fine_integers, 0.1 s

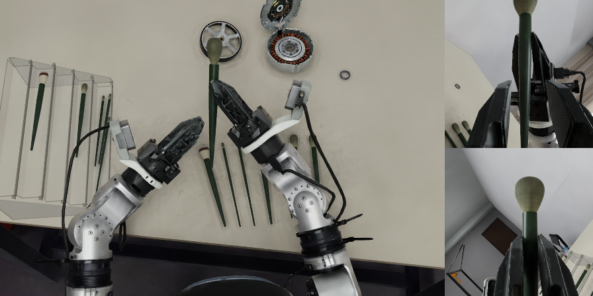R 404 -2 231, 69 58 44, 64 -18 -75, 14. L 359 34 199, 55 -77 33, -66 -16 74, 29. Camera 0 4 849, 44 -1 -90, -7 -100 -2
40387,-190,23055,-11979,1727,-12886,1357,35929,3350,19893,13167,-349,11247,2943

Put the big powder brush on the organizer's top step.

40377,-192,23062,-11970,1719,-12885,0,36152,946,19476,13246,-444,11333,3038
